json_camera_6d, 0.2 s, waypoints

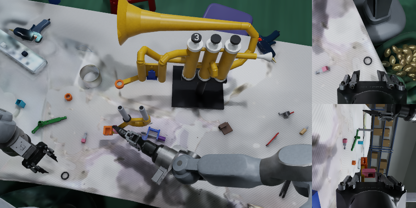R -145 94 983, -85 -43 31, -13 -41 -90, 35. L -373 222 961, 22 55 81, -55 75 -36, 45. Camera 1046, 0 -42 -91
{"right": {"position": [-0.145, 0.094, 0.983], "rotation": [-0.514, 0.807, -0.289, -0.131, -0.407, -0.904], "gripper": 0.035}, "left": {"position": [-0.373, 0.222, 0.961], "rotation": [0.806, 0.368, -0.463, -0.551, 0.752, -0.361], "gripper": 0.045}}

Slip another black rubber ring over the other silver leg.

{"right": {"position": [-0.146, 0.093, 0.983], "rotation": [-0.515, 0.807, -0.290, -0.129, -0.408, -0.904], "gripper": 0.000}, "left": {"position": [-0.372, 0.222, 0.961], "rotation": [0.803, 0.374, -0.465, -0.554, 0.756, -0.348], "gripper": 0.046}}
